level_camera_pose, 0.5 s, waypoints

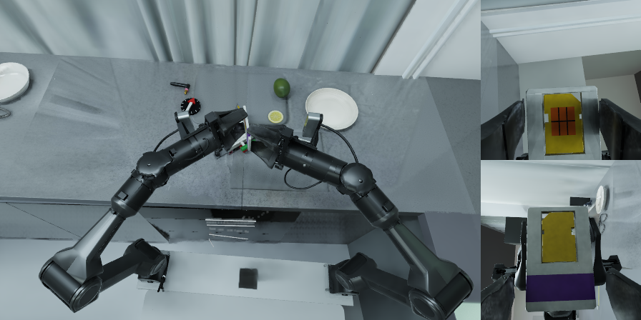R 36 519 329, -89 1 45, 4 100 6, 70. L 6 517 374, 84 -6 54, -1 -100 -10, 53. Camera 873, 1 88 47, 100 -1 0
R509630332411501545504600506070 L501629344584494554499400490053

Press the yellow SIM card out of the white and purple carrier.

R508630333411501545504600507070 L501629344584494554499400490013
